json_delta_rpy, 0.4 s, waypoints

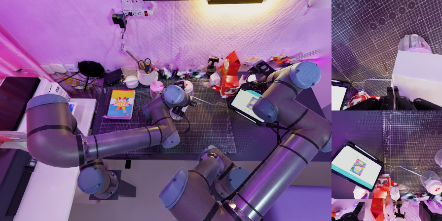R 371 -412 435, 48 -2 -87, 3 100 -1, 87. L 415 -129 246, 41 -29 -87, 49 87 -7, 4. Camera -99 -26 1090, 48 2 -88, 1 -100 -2

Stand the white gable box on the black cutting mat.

{"left": {"position": {"x": 0.0, "y": 0.0, "z": 24.0}, "rotation": {"roll": -0.1, "pitch": 0.0, "yaw": 0.0}}}
